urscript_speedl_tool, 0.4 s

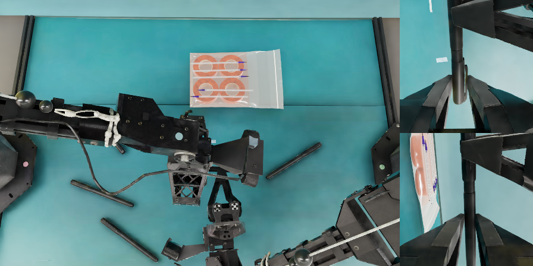R 38 698 134, -9 -1 100, -1 -100 -1, 9. L -19 692 146, 1 100 1, -6 1 -100, 12. Camera 801, 0 95 30, 100 0 0

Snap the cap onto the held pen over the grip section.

speedl(in_tool([-0.001, 0.001, 0.002, 0.00, -0.01, 0.00]), a=5) # right
rq_move(255) # right
speedl(in_tool([0.023, 0.000, 0.000, 0.00, 0.00, 0.00]), a=5) # left
rq_move(255) # left
